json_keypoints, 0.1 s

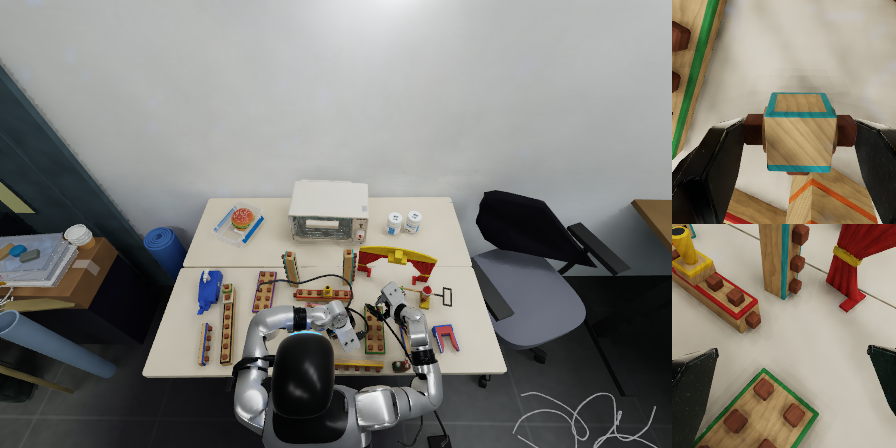R 336 -194 94, 68 54 -50, 62 -78 0, 82. L 240 -79 48, 1 -14 -99, -41 90 -13, 57. Camera -111 -44 1030, 63 -2 -78, -2 -100 1
{"right": {"points": [255.3, -259.0, 154.2, 304.9, -154.5, 94.1, 368.1, -234.3, 93.7]}, "left": {"points": [239.5, -62.5, 167.4, 224.7, -43.8, 43.5, 256.2, -113.9, 53.4]}}

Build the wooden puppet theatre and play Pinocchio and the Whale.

{"right": {"points": [255.3, -259.0, 154.1, 304.7, -154.4, 94.0, 368.0, -234.1, 93.5]}, "left": {"points": [220.4, -48.2, 183.7, 235.9, -58.7, 60.9, 245.2, -118.0, 84.0]}}
